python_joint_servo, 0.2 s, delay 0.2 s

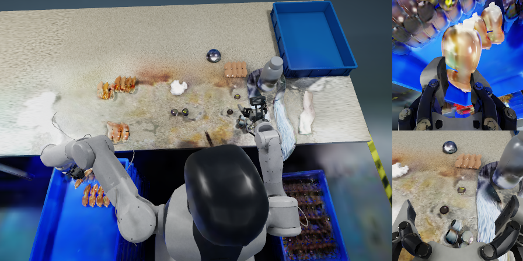R joints -81 -71 89 -119 -70 2 52, 555 -240 207, 96 15 -24, 15 -99 -3, 126. L joints -12 -57 134 -66 -9 -54 26, 242 646 32, -17 -6 -98, -50 -85 14, 29. Camera -42 47 1202, 41 0 -91, -4 -100 -1
right.servo_j([-1.418, -1.247, 1.558, -2.072, -1.213, 0.043, 0.908])
right.gripper.move(0.126)
left.servo_j([-0.205, -0.997, 2.331, -1.160, -0.158, -0.944, 0.449])
left.gripper.move(0.029)

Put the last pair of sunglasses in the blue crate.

left.servo_j([-0.136, -0.835, 2.310, -1.105, -0.437, -0.913, 0.278])
left.gripper.move(0.022)
